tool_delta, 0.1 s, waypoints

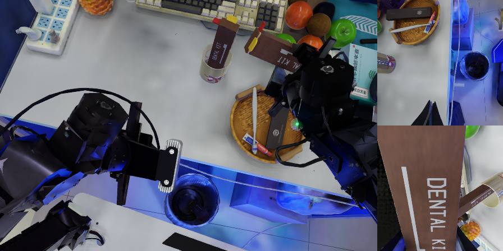R 231 478 298, 6 47 88, -33 84 -43, 44. L -13 537 121, 61 76 20, -14 36 -92, 0. Camera 755, 8 95 31, 100 -8 0

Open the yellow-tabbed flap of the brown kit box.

R559569487446472429485 L572442538485527580500
